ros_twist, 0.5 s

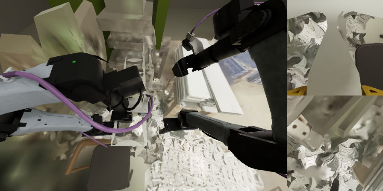R 202 -201 969, 44 26 -86, 45 -89 -4, 93. L 26 51 881, -6 -25 -97, -100 7 4, 36. Camera -84 9 1236, 49 -5 -87, -6 -100 3

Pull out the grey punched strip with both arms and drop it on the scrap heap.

right_twist: {linear: {x: -0.069, y: 0.195, z: -0.014}, angular: {x: 0.07, y: -0.17, z: 0.97}}
right_gripper: {position: 0.089}
left_twist: {linear: {x: -0.219, y: -0.044, z: -0.003}, angular: {x: 0.03, y: -0.02, z: 0.14}}
left_gripper: {position: 0.000}
